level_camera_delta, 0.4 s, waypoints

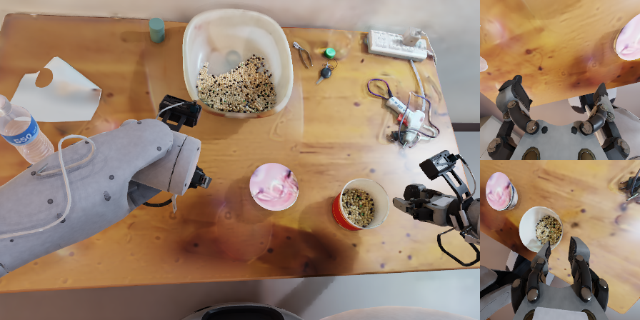R 468 743 210, -44 79 43, 86 23 46, 35. L -24 697 232, 7 97 25, 96 0 -27, 120. Camera 855, 13 93 35, 99 -14 0

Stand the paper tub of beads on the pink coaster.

R491523510500500500499 L501500500500500500501
